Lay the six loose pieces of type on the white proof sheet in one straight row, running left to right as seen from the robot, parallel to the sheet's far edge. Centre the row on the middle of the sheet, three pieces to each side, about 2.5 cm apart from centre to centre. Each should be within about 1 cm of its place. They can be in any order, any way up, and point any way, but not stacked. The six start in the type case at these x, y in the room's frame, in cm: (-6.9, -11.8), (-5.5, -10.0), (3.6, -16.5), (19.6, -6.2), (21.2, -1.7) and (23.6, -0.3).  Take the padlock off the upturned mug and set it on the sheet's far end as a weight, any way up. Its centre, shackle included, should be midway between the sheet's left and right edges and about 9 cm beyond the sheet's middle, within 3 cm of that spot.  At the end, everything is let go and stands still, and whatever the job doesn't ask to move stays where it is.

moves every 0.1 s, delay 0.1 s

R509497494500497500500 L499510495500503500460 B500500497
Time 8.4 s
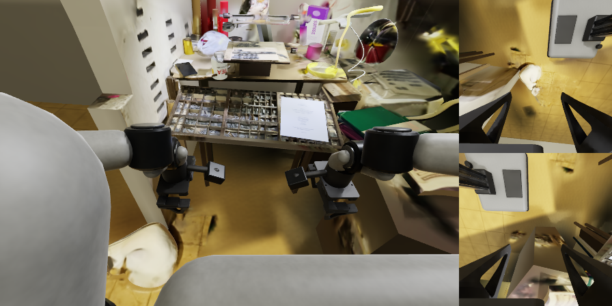C546 R558620320499600497499503600089e615531268 L470618323499600503500503400089e415532270

R519495487500494500500 L498518491499506500460
R535490479501491499500 L496533482497509500460
R543488472500489499500 L495540480498512500462
R551485470500489499500e492454437 L496535480498510499478e502502500
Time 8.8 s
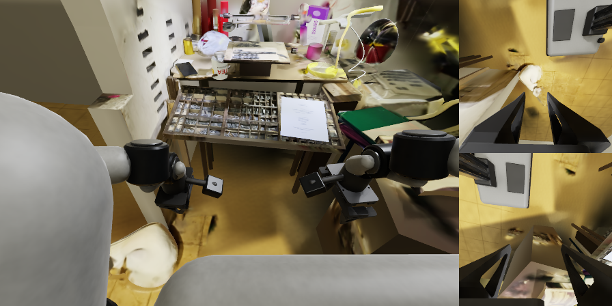C546 R566618315499600499487501599089e616523257 L469627319499600502490502401031e414533269

R553484469501488499500 L497526485498507499493e503500503
R556481475503488498500 L501508499500505499500
R556481475503488498500 L506499505502503499500
R551486470501489499500 L505498504
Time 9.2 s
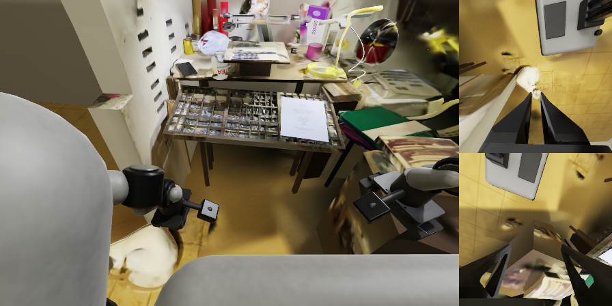C546 R585611302500600499466500594089e611509234 L467637313499600498483498402015e415534269

R548487470501490499500 L504498503
R538489477501492500500 L503498502
R530492482501495500500e491500479 L503498502
R515495492e496503488 L502499501e503494504
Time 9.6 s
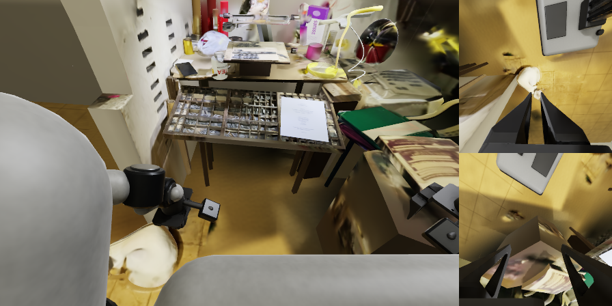C546 R602606291501600500452501588089e605504220 L467637314499600499482499402015e415534269

R504498499 Le503494503
L501498502
R498500500 L501499501
R497500500
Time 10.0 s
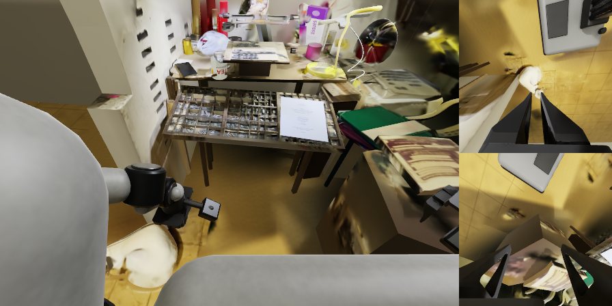C546 R606606290501600500452500588089e604504217 L467636314499600501481500402015e415533270

R498500500
hold
hold
hold
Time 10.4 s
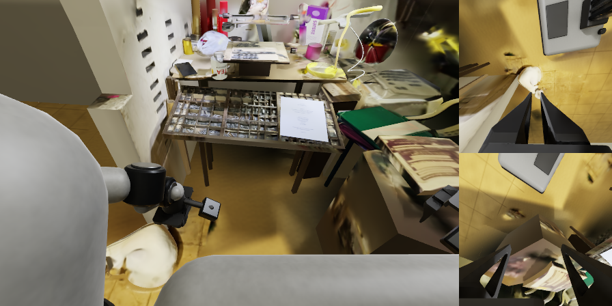C546 R606606290501600500452500588089e604504217 L467636314499600500481500402015e415533270

B505499500
B510498500
B515498500
B517497500
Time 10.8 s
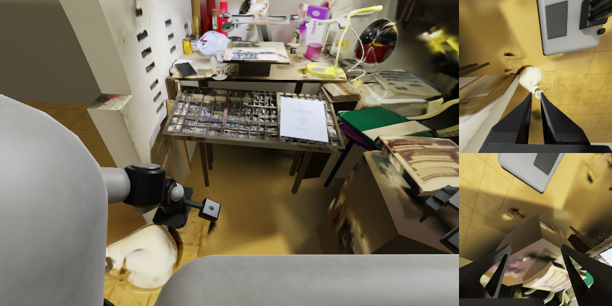C546 R606606290501600500452500588089e604504218 L467636314499600500481500402015e415533270

B518496500
B518496500
B519496500
B519496500
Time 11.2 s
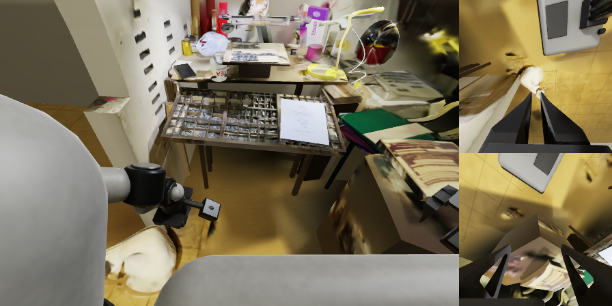C546 R609602291501600500451500587089e608500219 L471633315499600500482500402015e419529270

B519496500
B519495500
B518495500
B518495500
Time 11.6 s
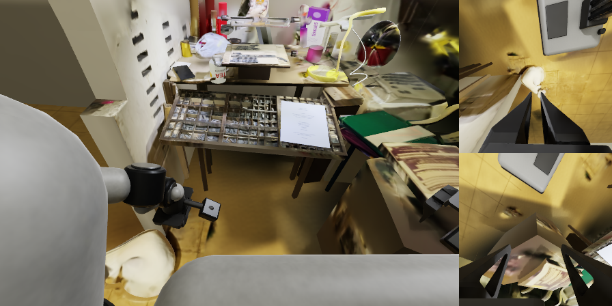C546 R603603291501600500451500587089e602502218 L465634314499600500482500402015e414531269

B518496500
B519496500
B519496500
B519496500
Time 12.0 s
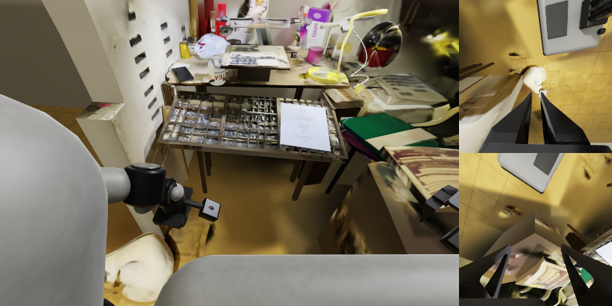C547 R606603289501600500451500587089e605501217 L468634313499600500482500402015e416530268

B519496500
B518496500
B518496500
B518496500
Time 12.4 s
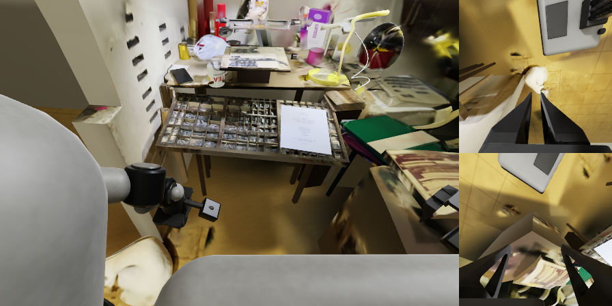C547 R605607291501600500451500587089e604506219 L467638314499600500482500402015e415535269

B518495500
B519495500
B519495500
B519496500
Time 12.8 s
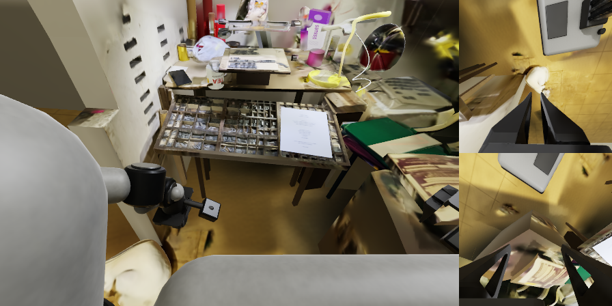C546 R606604290501600501450500587089e606502218 L467634312499600500483500401015e416531267

B519496500
B518496500
B518496500
B518496500
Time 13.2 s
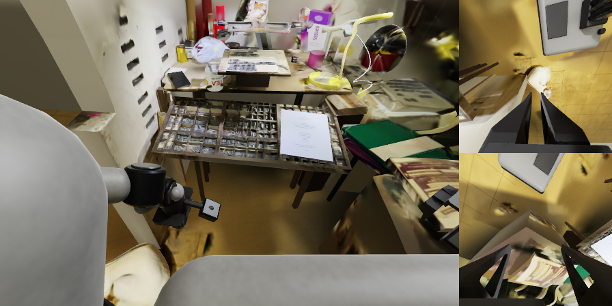C546 R606601290501600500451500587089e606500218 L468632313499600500482500402015e417528268

B519496500
B519496500
B519495500
B519495500
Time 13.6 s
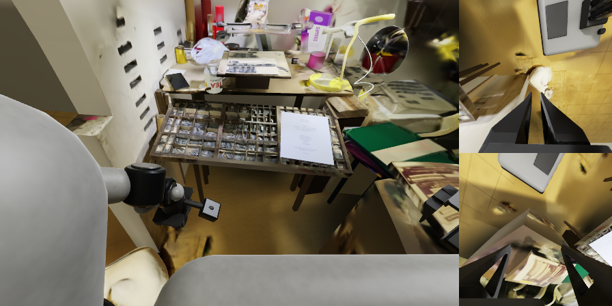C546 R606603291501600500451500587089e606501218 L468634314499600500482500402015e417530269

B518495500
B518496500
B518496500
B519496500
